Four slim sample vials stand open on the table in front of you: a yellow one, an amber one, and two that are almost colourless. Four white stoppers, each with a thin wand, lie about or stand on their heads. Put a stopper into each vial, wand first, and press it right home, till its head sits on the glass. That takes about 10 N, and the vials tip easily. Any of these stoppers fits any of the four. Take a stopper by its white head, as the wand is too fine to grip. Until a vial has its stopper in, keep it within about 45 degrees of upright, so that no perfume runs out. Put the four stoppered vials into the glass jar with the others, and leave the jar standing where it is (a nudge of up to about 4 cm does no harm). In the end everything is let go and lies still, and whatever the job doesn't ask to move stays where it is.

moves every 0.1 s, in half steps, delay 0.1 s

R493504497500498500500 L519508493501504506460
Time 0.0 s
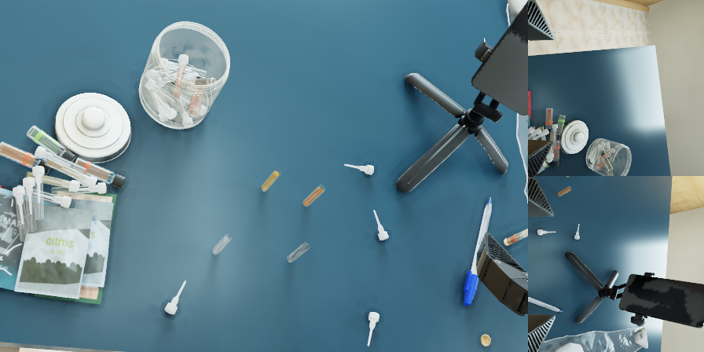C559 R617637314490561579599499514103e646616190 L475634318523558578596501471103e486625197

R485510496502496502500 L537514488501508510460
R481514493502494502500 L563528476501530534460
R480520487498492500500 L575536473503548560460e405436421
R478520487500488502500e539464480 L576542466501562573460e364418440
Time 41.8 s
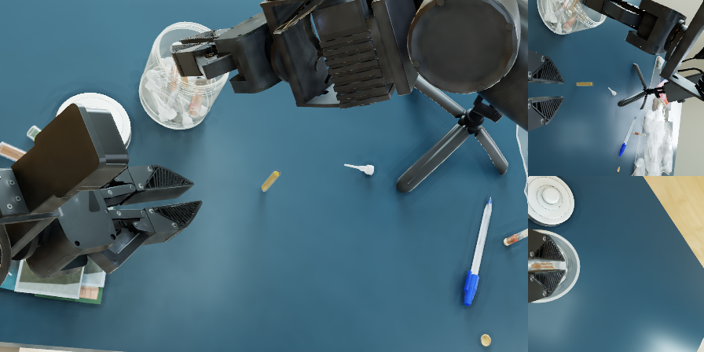C559 R531656360463583541574500567009e621581289 L535649315579547539545500411016e432585229

R494492503
R494492503
R496494503
R498494502
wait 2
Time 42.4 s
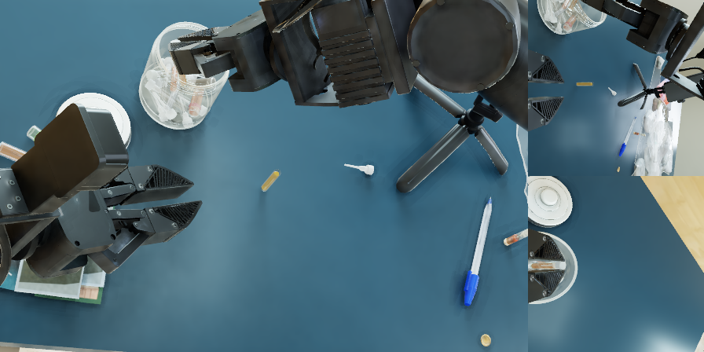C559 R531655360462583542574500567009e621581290 L535649315579547539545500411016e432585229

hold
hold
R500500500500500500514
R500498500500500500508
R500498500500500500505
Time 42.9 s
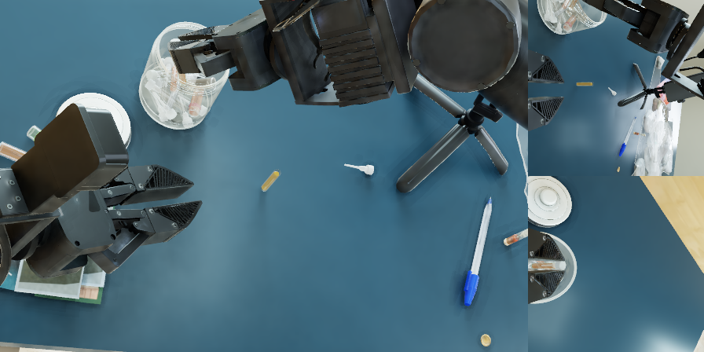C559 R531655360462583542574500567016e621581290 L535649315579547539545500411016e432585229

hold
hold
hold
hold
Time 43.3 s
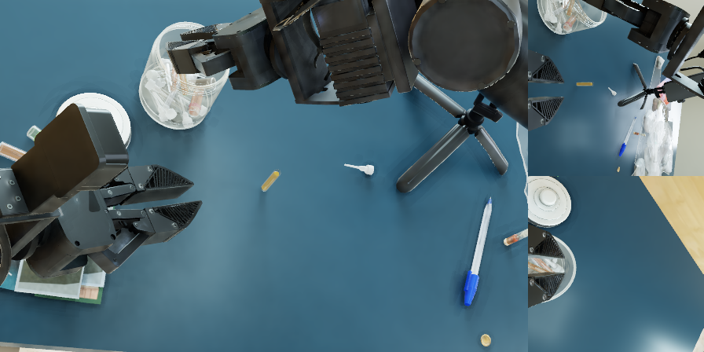C559 R531654360462583542574500567016e621580290 L535649315579547539545500411016e432585229

hold
R506478497
R511456492
R532428485493512505500
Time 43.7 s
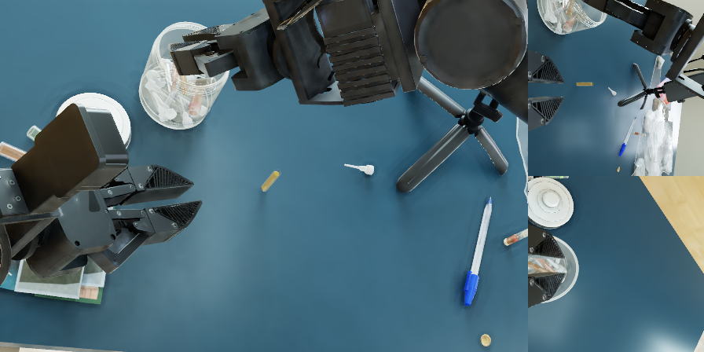C559 R532651359463583541574500567016e624580289 L535649315579547539545500411016e432585229

R551416474486522512500
R563438478475546522509
R567470476462564530509
R568504470456572531507
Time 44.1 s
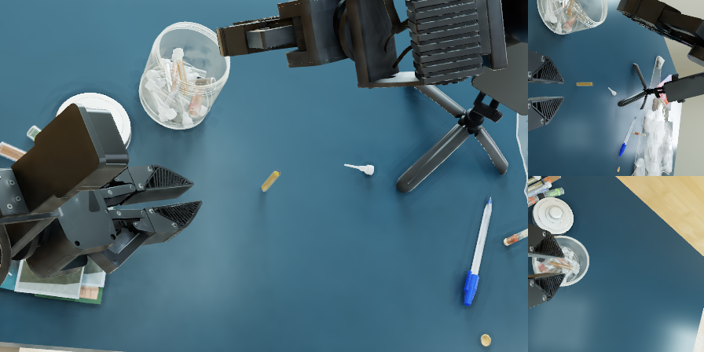C559 R543638354463585537589522539022e634583285 L535649315579547539545500411016e432585229

R569514472454576531500
R564526468454576529500e537582434
R565530472455576527500e526578431
R558534469454578527500
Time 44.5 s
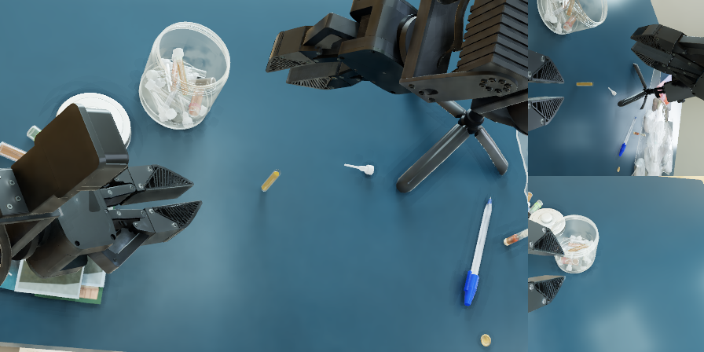C559 R557640349464588530587543477024e643596274 L535649315579547539545500411016e432585229

R562536470453578525500
R558538471455578523500
R559538473455580521500
R553538474456580519500e500522474
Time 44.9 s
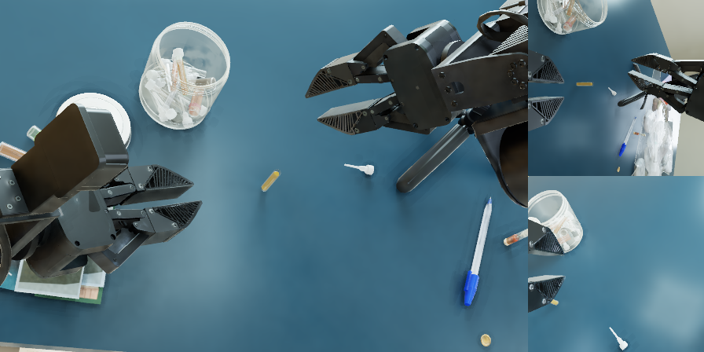C559 R571647344465591521549537421024e644606264 L535649315579547539545500411016e432585229

R553538478456580517500e500512486
R572552483463568510500
R581566486467558509500
R578576496481534505500
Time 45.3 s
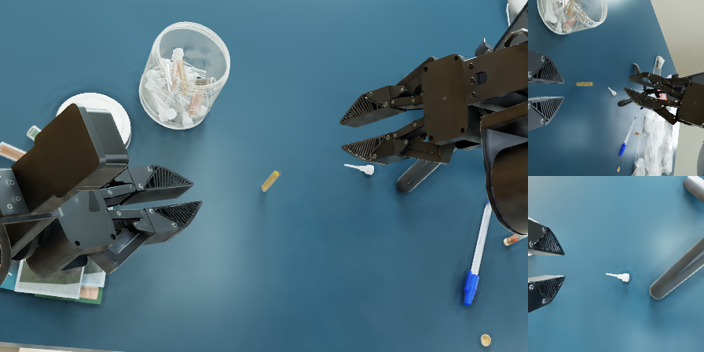C559 R584657341465593514500515401024e645609260 L535649315579547539545500411016e432585229

R566574506494510501500e536492483
R546556509e534484495
R534536511
R509516507
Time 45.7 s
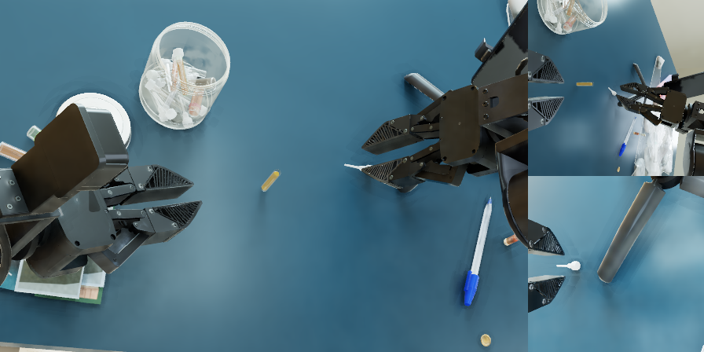C559 R593667343465593513496513401024e649609257 L535649315579547539545500411016e432585229

R504508501
hold
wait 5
R498508498
R498516498
